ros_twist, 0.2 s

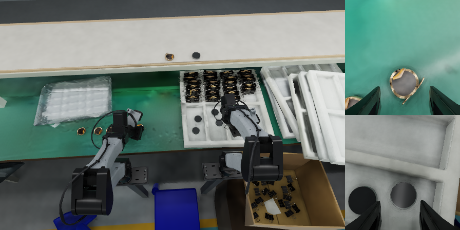R 182 -326 69, 10 -53 -84, -98 -19 1, 45. L 233 180 43, 57 -25 -78, -40 -92 1, 57. Camera -190 24 918, 48 -3 -88, -6 -100 0

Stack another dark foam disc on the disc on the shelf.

right_twist: {linear: {x: 0.000, y: 0.000, z: 0.000}, angular: {x: 0.00, y: 0.00, z: 0.00}}
right_gripper: {position: 0.046}
left_twist: {linear: {x: 0.000, y: 0.000, z: 0.000}, angular: {x: 0.00, y: 0.00, z: 0.00}}
left_gripper: {position: 0.058}
